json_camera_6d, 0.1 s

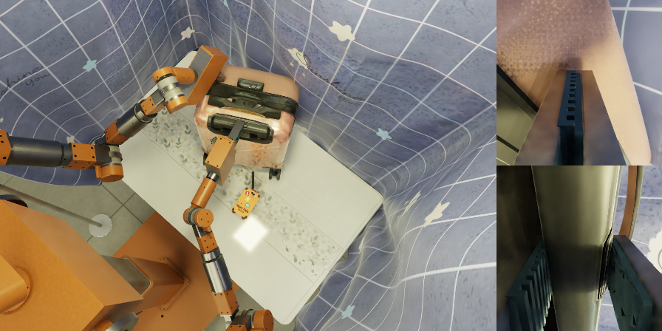R -27 -108 1127, 43 -85 32, 2 -34 -94, 25. L -82 -260 1146, 39 -19 90, 54 -74 -39, 0. Camera 1439, 0 -29 -96
{"right": {"position": [-0.027, -0.108, 1.127], "rotation": [-0.904, -0.408, 0.129, 0.020, -0.341, -0.940], "gripper": 0.025}, "left": {"position": [-0.082, -0.260, 1.146], "rotation": [-0.745, -0.640, 0.189, 0.541, -0.744, -0.391], "gripper": 0.000}}

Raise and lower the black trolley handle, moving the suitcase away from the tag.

{"right": {"position": [-0.027, -0.108, 1.129], "rotation": [-0.904, -0.406, 0.132, 0.021, -0.351, -0.936], "gripper": 0.012}, "left": {"position": [-0.082, -0.260, 1.146], "rotation": [-0.745, -0.640, 0.189, 0.541, -0.744, -0.391], "gripper": 0.000}}
